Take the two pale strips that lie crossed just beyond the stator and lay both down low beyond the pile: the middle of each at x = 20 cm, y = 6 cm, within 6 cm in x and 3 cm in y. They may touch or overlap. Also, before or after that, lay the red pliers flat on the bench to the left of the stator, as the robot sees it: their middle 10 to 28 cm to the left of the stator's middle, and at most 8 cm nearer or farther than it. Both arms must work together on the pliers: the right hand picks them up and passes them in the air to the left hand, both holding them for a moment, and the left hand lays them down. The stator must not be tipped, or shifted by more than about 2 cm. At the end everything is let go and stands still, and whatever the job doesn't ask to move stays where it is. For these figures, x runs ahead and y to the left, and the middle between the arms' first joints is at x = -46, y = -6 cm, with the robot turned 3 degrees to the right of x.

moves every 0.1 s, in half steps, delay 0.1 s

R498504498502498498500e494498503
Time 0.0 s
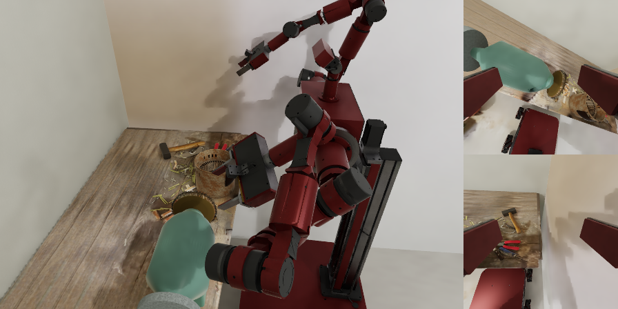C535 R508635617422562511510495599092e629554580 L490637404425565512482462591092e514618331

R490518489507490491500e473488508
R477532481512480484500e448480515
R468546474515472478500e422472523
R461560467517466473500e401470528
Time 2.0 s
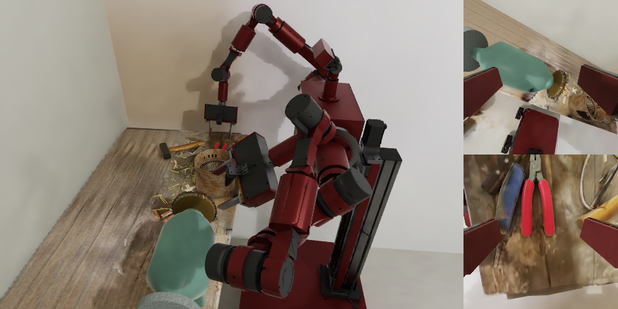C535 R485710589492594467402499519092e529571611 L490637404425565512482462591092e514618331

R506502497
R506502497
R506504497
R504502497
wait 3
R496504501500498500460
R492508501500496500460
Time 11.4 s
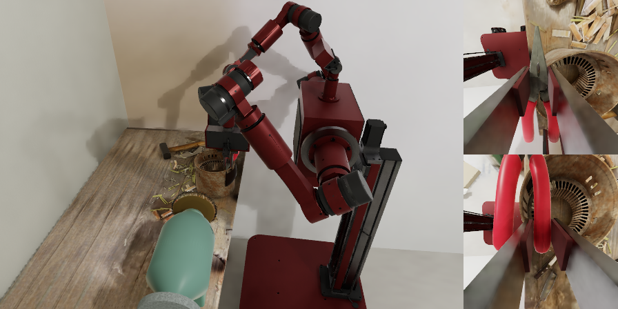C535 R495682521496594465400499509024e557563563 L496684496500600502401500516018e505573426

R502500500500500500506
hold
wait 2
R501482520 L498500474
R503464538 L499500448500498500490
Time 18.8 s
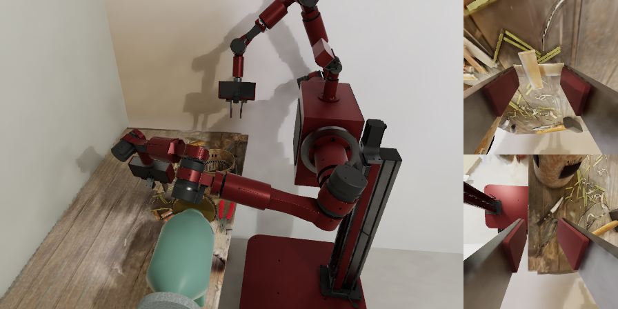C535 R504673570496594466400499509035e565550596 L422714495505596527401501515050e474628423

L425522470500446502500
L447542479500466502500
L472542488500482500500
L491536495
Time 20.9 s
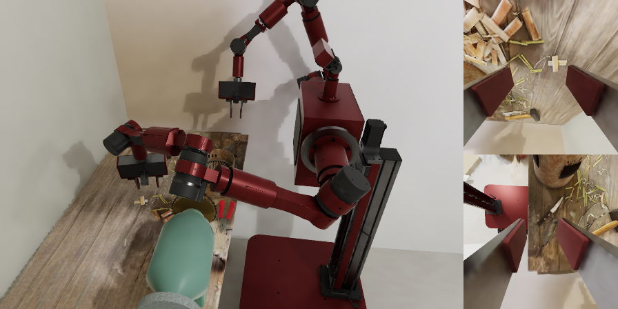C535 R504673570496594466400499509035e565550596 L422696479496596527401500485063e478608403

hold
hold
hold
hold
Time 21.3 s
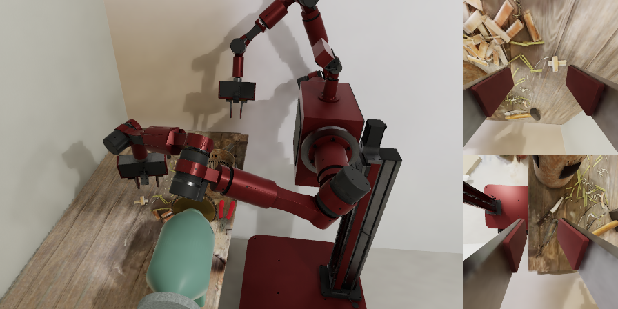C535 R504673570496594466400499509035e565550596 L422695479496596527401500485063e478607403

hold
hold
hold
hold
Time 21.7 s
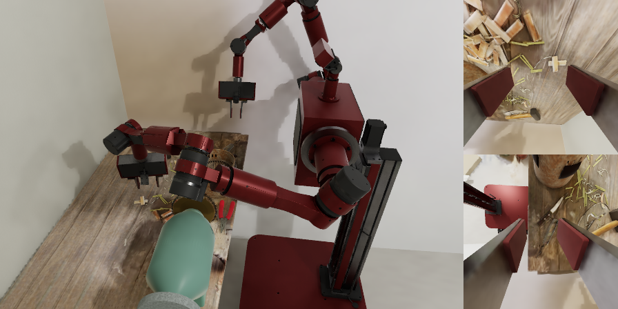C535 R504673570496594466400499509035e565550596 L422695479496596527401500485063e478607403

hold
hold
hold
hold
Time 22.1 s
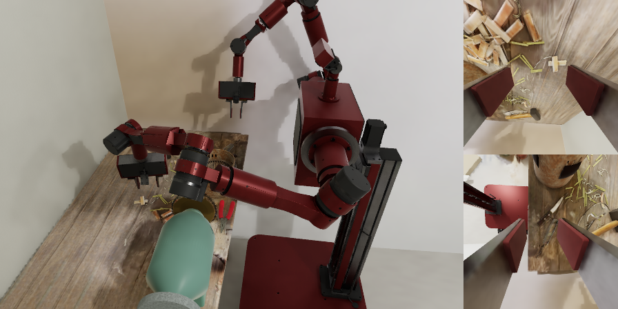C535 R504673570496594466400499509035e565550596 L422695479496596527401500485063e478607403

done
